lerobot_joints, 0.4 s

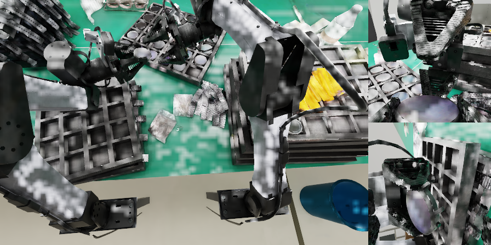R joints 15 135 126 -67 -69 12, 437 46 185, -15 93 -35, 9 -34 -94, 88. L joints 2 113 50 70 69 -6, 424 87 185, 38 -92 5, -93 -38 0, 49. Camera 51 -2 547, 38 -6 -92, -7 -100 3
{"right_j1.pos": 14.5, "right_j2.pos": 135.4, "right_j3.pos": 125.7, "right_j4.pos": -66.7, "right_j5.pos": -68.8, "right_j6.pos": 12.3, "right_grip.pos": 94, "left_j1.pos": 2.3, "left_j2.pos": 112.6, "left_j3.pos": 50.1, "left_j4.pos": 69.8, "left_j5.pos": 69.4, "left_j6.pos": -6.0, "left_grip.pos": 52}

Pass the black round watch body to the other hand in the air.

{"right_j1.pos": 14.4, "right_j2.pos": 135.5, "right_j3.pos": 125.3, "right_j4.pos": -66.9, "right_j5.pos": -68.8, "right_j6.pos": 12.0, "right_grip.pos": 95, "left_j1.pos": -1.0, "left_j2.pos": 112.4, "left_j3.pos": 51.4, "left_j4.pos": 66.8, "left_j5.pos": 65.3, "left_j6.pos": -4.8, "left_grip.pos": 49}
